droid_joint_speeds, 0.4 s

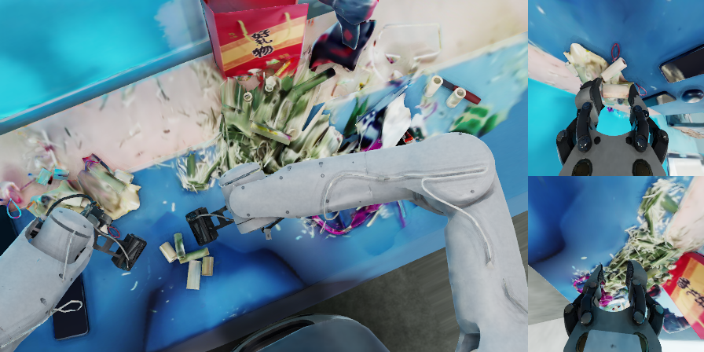R joints 4 -68 -18 -92 -24 -14 68, 432 -57 104, 20 0 -98, 98 4 20, 42. L joints -20 -57 51 -83 93 -36 4, 507 263 86, 27 1 -96, -56 82 -15, 43. Camera 226 -12 1148, 22 -10 -97, -40 -91 0

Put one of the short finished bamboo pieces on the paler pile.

[0.08, -0.22, -0.14, -0.02, -0.02, -0.09, -0.01, 0.62, 0.10, -0.17, 0.01, 0.43, -0.03, -0.12, 0.08, 1.00]
